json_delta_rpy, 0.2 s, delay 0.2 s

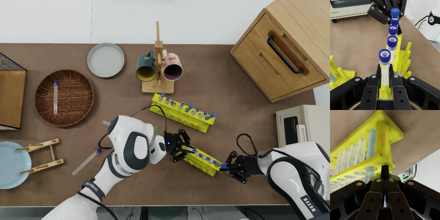R 342 -224 104, -22 62 -75, -94 -33 1, 0. L 424 -91 129, -25 -80 -54, -95 30 0, 15. Camera 464 36 897, 16 -3 -99, -1 -100 2

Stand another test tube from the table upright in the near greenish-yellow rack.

{"left": {"position": {"x": 1.4, "y": 6.6, "z": 4.2}, "grip": 0.34}}
